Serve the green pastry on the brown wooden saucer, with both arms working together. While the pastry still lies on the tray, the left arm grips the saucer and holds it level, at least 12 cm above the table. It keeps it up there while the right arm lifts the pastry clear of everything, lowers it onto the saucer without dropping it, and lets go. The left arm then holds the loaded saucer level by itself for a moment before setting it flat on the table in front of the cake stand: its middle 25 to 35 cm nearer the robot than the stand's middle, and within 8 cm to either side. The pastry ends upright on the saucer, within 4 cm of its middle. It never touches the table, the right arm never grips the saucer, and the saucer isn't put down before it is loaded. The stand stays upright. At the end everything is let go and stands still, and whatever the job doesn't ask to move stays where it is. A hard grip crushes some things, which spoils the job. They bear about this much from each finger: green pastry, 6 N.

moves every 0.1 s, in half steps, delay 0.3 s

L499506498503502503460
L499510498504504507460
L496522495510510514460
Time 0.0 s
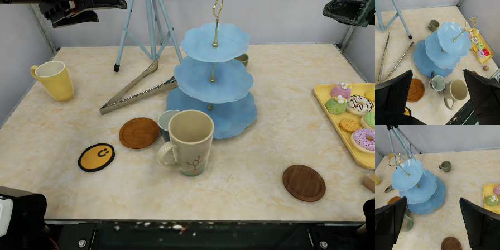C547 R559534342476519595595527519090 L465539357564528571575459448089

L494528493516514520467
L493540490523522529471
L494540485530528533484
L491538484538530537500
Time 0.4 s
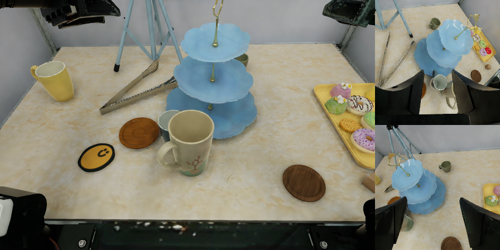C547 R559534342476519595595527519090 L465541357564530571576462447041

L491536484540532538500
L492534486543534540500
L491534490545536539500
L491536492545536539500
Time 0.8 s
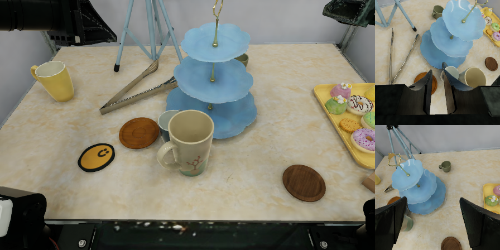C547 R559534342476519595595527519090 L463551355566535566575478437019

L493538492545536539500
L493534492545536539500
L493532492545536539500
L493532492544538537500
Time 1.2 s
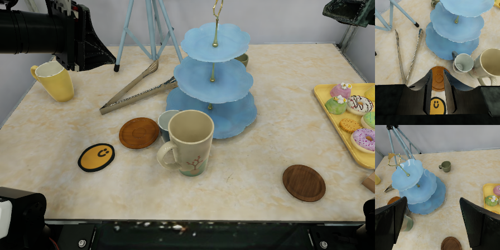C547 R559534342476519595595527519090 L461560353568540561566501425019

L493538492542538538500
L493540492542536538500
L495542491542536538500
L495540491542536538500
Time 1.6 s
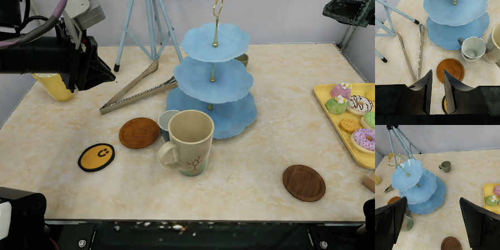C547 R559534342476519595595527519090 L460568351569544557552524418019

L496538493542536538500
L496536495542536538500
L496538495543536540500
L494540495543536540500
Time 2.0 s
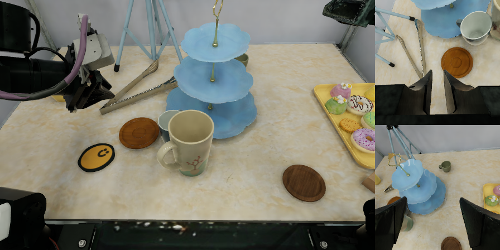C547 R559534342476519595595527519090 L458578348569550553533544416019

L493540496543534540500
L493540498541534540500
L493540498541534542500
L493540498541534542500
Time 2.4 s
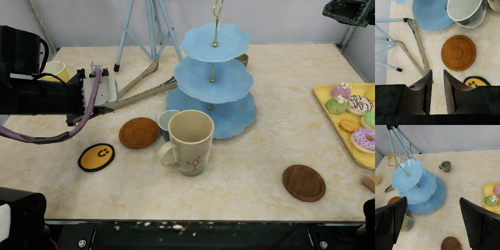C547 R559534342476519595595527519090 L456587346567555550510560421019

L493542498541534540500
L496524501534526530500
L497518505531524526500
L500512506530522523500
